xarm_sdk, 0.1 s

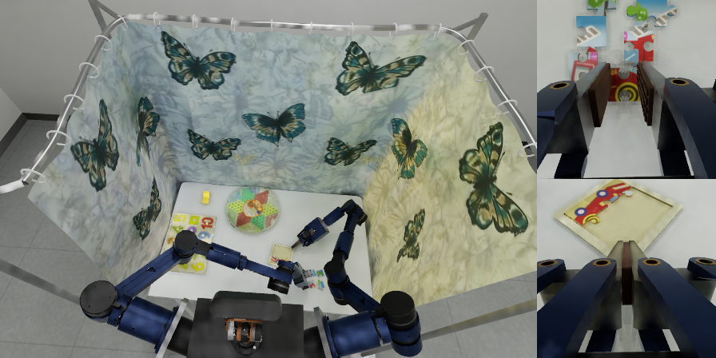R 410 -165 22, -37 67 -64, 87 49 0, 0. L 245 -211 37, 12 -32 -94, -94 -33 0, 21. Camera -146 -44 1390, 57 2 -82, 6 -100 2
right.set_servo_cartesian([409.8, -164.8, 21.7, 179.7, -50.2, 119.6])
right.set_gripper_position(0)
left.set_servo_cartesian([244.7, -210.6, 37.3, -179.8, -19.9, -70.8])
left.set_gripper_position(242)

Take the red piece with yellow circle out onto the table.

right.set_servo_cartesian([408.0, -165.6, 20.2, 180.5, -49.8, 119.1])
left.set_servo_cartesian([241.0, -213.3, 37.5, -179.4, -20.1, -72.1])
left.set_gripper_position(205)
